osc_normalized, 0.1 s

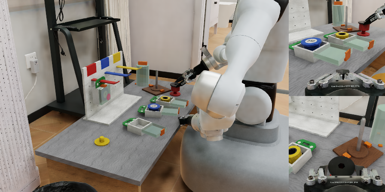R 404 -276 326, 75 33 -57, 40 -91 1, 60. L 295 21 277, 63 -69 -36, -74 -68 0, 0. Camera -23 1165 877, 36 -85 -38, -92 -39 0

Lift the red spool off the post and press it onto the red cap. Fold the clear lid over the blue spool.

[-0.001, -0.001, -0.018, 0.000, 0.000, 0.000, 0.10, 0.024, -0.026, 0.004, 0.000, 0.000, 0.000, 1.00]
